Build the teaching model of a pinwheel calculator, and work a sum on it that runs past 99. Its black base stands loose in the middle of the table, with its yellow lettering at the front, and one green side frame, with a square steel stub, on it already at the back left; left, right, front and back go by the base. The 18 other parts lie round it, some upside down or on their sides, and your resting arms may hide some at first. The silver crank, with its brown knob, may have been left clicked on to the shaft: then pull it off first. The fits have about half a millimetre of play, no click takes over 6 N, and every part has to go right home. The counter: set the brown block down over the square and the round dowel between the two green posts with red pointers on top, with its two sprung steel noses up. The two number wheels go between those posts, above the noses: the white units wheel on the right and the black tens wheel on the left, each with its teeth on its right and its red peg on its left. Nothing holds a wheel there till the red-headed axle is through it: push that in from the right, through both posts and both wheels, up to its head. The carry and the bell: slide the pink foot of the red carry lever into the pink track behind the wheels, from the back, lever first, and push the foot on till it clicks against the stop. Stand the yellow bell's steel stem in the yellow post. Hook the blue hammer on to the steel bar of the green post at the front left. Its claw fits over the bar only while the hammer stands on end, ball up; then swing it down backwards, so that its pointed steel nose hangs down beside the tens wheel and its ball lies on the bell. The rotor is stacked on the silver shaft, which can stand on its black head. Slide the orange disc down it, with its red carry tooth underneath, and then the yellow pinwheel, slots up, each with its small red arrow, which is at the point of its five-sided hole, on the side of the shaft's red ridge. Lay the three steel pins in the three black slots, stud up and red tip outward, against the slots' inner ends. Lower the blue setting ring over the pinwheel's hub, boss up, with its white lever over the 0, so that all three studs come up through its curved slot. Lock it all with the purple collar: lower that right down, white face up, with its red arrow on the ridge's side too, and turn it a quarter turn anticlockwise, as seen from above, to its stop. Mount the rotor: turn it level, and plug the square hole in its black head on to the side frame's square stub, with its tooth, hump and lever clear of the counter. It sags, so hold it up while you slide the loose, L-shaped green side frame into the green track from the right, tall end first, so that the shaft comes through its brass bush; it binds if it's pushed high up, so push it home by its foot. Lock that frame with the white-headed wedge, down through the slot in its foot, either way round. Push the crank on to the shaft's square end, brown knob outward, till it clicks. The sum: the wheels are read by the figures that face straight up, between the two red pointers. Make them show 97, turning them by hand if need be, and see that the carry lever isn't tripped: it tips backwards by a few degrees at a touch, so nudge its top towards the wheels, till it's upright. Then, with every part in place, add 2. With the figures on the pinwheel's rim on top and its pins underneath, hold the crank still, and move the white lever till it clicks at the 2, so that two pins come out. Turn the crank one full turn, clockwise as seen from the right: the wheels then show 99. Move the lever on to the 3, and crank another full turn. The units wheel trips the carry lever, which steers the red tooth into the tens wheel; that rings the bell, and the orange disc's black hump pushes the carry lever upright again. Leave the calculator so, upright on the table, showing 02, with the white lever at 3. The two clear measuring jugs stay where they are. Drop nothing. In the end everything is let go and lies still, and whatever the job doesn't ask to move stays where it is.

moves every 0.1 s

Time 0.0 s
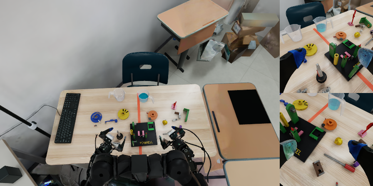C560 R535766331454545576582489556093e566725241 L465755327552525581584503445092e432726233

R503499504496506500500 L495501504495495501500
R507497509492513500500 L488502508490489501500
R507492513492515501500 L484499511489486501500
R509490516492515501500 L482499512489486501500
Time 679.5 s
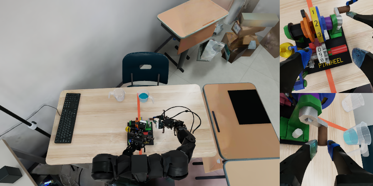C560 R517793361421546541503437577017e560731301 L501776336517578561597497477071e457748266

L496488512505497499500
L497491509504498500500
L498495505
L499497503
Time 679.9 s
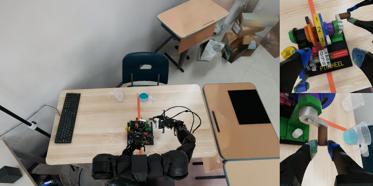C560 R517793361421546541503437577017e560731301 L500774338516575564598498478071e457748266

L499499502
hold
hold
hold
R500504499
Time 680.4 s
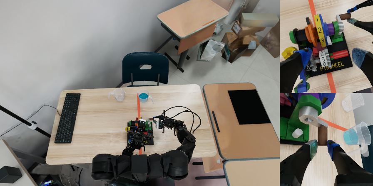C560 R517793361421546541503437577017e560731301 L500773338516575564598498478071e457748266

R500509497
R500511493
R501511491
R501510488
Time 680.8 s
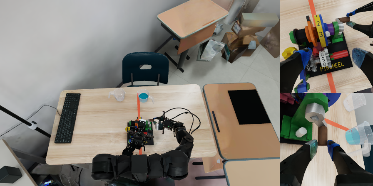C560 R517796359421546541503436577017e558732301 L500773338516575564598498478071e457748266

R501510485
R500507484
R499506481
R498502479
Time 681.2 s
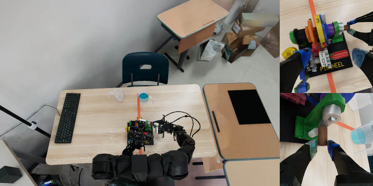C560 R517799354422547541502437577017e560733297 L500773338516575564598498478071e457748266

R499496483
R498493485
R498492486
R498489487
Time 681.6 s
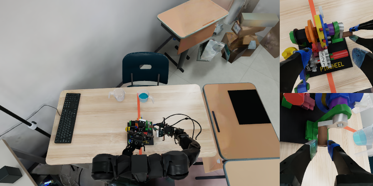C560 R518797348422547540501436577017e567732292 L500773338516575564598498478071e457748266

R498487489
R498486492
R498485494
R498484497
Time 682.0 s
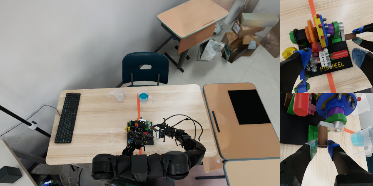C560 R518793346422548540501437577017e571729289 L500773338516575564598498478071e457748266

R498483499
R498483502
R497482505
R497484508
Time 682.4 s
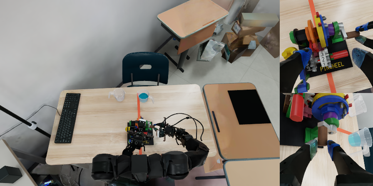C560 R518788346422548540501438578017e574727288 L500773338516575564598498478071e457748266

R498486508
R498486512
R497488514
R499491517
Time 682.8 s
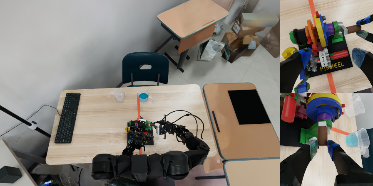C560 R518785349421548538500438579017e574726290 L500773338516575564598498478071e457748266

R499493518
R498497520
R499502518
R499505514
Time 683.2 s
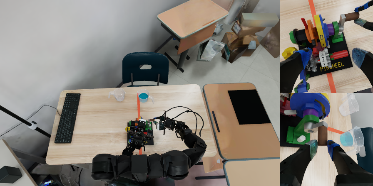C560 R518784356421547541503437577017e571727294 L500773338516575564598498478071e457748266

R499507512
R499509510
R499511509
R500507505
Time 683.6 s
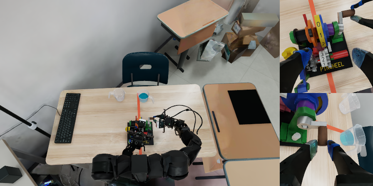C560 R517787360421547541503437578017e566729298 L500773338516575564598498478071e457748266

R500507502
R500508502
R500510502
R500506501
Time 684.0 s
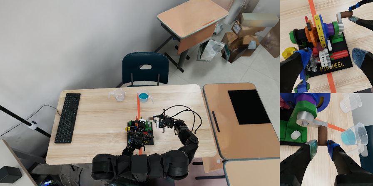C560 R517789361421546541503437578017e563730300 L500773338516575564598498478071e457748266

R500506499
R500507498
R500508498
R500507498
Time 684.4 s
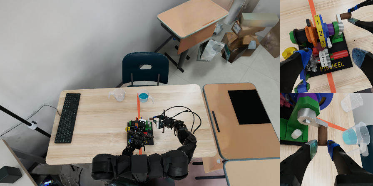C560 R517792361421546541503437577017e561731300 L500773338516575564598498478071e457748266

R500505498
R500503499
hold
hold
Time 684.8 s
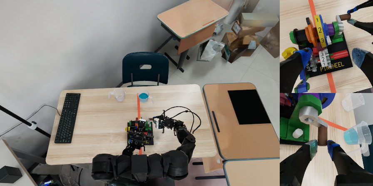C560 R517793361421546541503437578017e560731301 L500773338516575564598498478071e457748266

hold
hold
R500500499500499500518
R500500499500499500518
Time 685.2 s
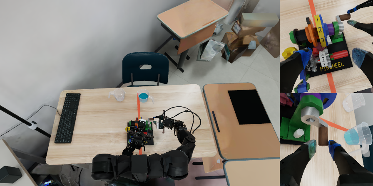C560 R517793360421547540502437578027e560731301 L500773338516575564598498478071e457748267

R500500500500500500512
hold
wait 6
R510494495 L497496510
R519488491 L494493520
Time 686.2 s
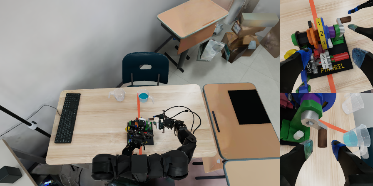C560 R518790360420546539501436577033e562730300 L499772341516574565598498479071e457748268

R525486489498505501500 L484492521
R523488487494509502500 L475496514
R515487487493509504540 L465498505
R512487490493510504540 L461497501e469496494
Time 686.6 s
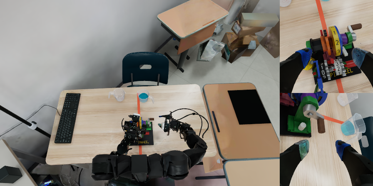C560 R527785356424546546514442580057e573726292 L489770346516574565598497479071e452748271

R510490490493509503540 L463497499e471495492
R510490490494509503525 L463498496
R510490491494510503512 L463498494
R510491490493509503500 L461498493
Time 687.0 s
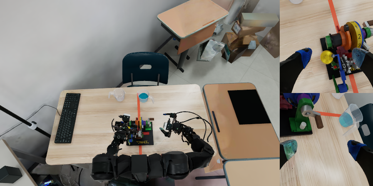C560 R532781353430547553528450582091e579722285 L475769345516575565598497479071e441746267

R505494493496505502500 L476499495
R507494494495506502500 L476499494
R509491492493509503500 L472498490
R511490491494509502500 L464498490
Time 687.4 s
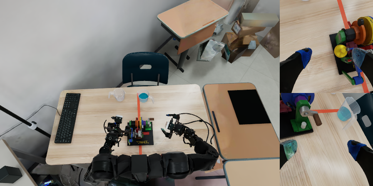C560 R535778350434549557539458582091e582718281 L464768343516575565598497479071e434742262

R510489490493511503500 L467499490
R512487489491514504500 L469500490
R512485488491514504500 L479500493
R511486488491514504500 L492501497
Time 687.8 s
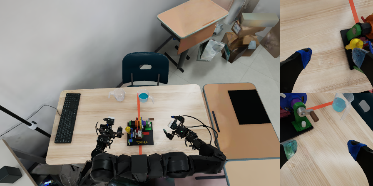C560 R539773347442552562556469577091e586711276 L454768340514575565598499480071e429738257

R510487488490514504500
R510487489490514504500 L502500499
R509487490491514504500 L502500499
R508489490491513504500 L502501498
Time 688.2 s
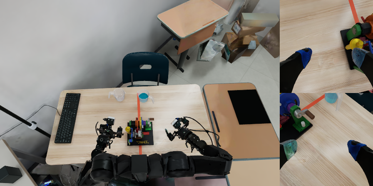C560 R544767343453558567575486565091e589701274 L454768340514575565598499480071e429738256

R504494493494508502500 L501501499
R503495495495507502500 L501501499
R504495495494509503500
R506495495495508501500
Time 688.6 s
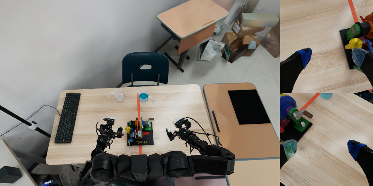C560 R546765342459561568583493556091e590695274 L454768340515575565598498479071e429738256

R503497495496505501500
R503497495495506502500
R505497495494509502500
R505497495494509502500
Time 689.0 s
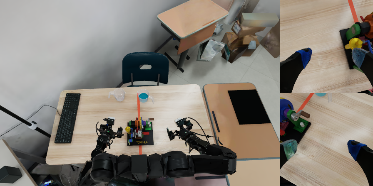C560 R548763341464564568588499548091e590692274 L454768340515575565598498479071e429738256

R502498496495506501500
R501500497498502500500
hold
hold
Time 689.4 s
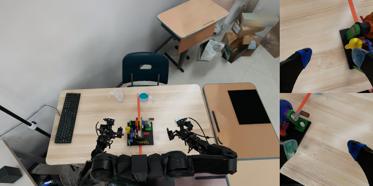C560 R548763340467566567590502543091e590690274 L454768340515575565598498479071e429738256

hold
hold
hold
hold
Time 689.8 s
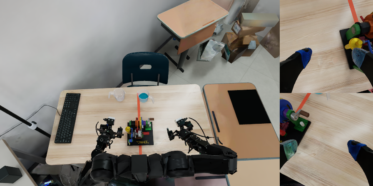C560 R548763340467566567590501543091e590690274 L454768340515575565598498479071e429738256

hold
hold
hold
hold
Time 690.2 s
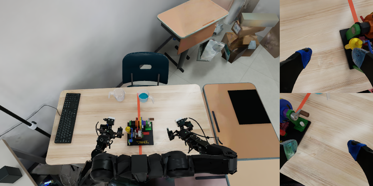C560 R548763340467566567590501543091e590690274 L454768340515575565598498479071e429738256

hold
hold
hold
hold
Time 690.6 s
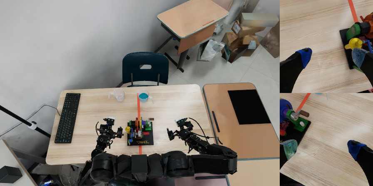C560 R548763340467566567590501543091e590690274 L454768340515575565598498479071e429738256

done
